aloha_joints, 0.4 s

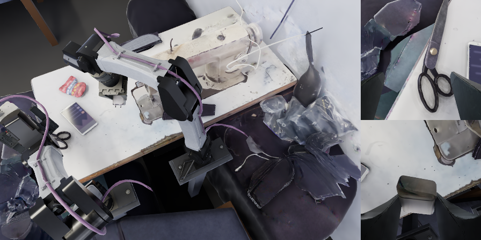R joints 37 103 98 -79 19 64, 284 -3 172, 28 -19 -94, -47 -88 4, 43. L joints 18 62 32 -2 -7 -5, 302 312 126, 76 39 -52, 46 -89 0, 86. Camera -203 -9 857, 40 -19 -90, -44 -90 -1
[0.318, 1.077, 0.557, -0.032, -0.131, -0.084, 0.99, 0.648, 1.790, 1.719, -1.383, 0.324, 1.113, 0.49]

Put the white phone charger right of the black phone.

[0.318, 1.077, 0.557, -0.032, -0.131, -0.084, 1.00, 0.579, 2.036, 1.963, -1.417, 0.198, 1.149, 0.31]
